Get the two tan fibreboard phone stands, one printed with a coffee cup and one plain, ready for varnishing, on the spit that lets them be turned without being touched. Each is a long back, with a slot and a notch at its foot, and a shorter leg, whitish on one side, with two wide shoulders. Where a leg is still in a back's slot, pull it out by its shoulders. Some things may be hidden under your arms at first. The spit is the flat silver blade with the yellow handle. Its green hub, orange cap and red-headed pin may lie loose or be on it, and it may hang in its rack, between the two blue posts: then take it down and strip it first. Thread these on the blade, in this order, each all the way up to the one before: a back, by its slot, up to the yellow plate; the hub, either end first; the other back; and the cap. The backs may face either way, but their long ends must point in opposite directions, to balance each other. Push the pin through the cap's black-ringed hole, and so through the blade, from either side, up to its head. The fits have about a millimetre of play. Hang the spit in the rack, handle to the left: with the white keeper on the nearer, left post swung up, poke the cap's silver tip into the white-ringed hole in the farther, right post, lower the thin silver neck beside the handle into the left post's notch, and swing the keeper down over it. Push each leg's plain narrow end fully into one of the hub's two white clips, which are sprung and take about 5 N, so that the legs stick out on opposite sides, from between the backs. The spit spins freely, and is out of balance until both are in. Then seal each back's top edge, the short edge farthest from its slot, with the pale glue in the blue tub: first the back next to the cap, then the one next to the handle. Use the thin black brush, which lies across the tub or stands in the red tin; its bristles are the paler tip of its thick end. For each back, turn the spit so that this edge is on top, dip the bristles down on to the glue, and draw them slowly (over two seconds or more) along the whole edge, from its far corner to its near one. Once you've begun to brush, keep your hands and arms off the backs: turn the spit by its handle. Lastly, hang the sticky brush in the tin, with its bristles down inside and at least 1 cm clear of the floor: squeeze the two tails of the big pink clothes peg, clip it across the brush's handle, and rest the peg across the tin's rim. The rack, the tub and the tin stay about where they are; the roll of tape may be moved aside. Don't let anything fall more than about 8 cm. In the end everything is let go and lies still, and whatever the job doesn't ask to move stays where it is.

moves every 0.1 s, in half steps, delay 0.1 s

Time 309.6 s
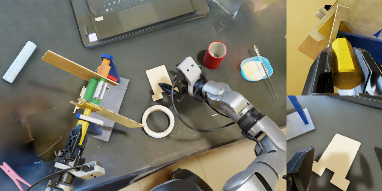C572 R522727339432551552565511575079e581692279 L465701295530500596522597493026e464706208

L499500497515500546490
L499500497515502546490
L499500497515502546490
L499500497514502547490
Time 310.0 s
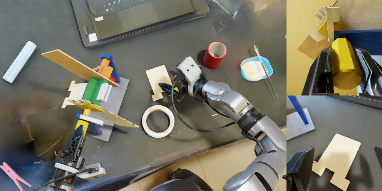C572 R522727339432551552565511575079e581692279 L465701295530499596496600502026e464706208

L499500497514500547490
L499500497514500547490
L499500497515500546490
L499500497515502546490
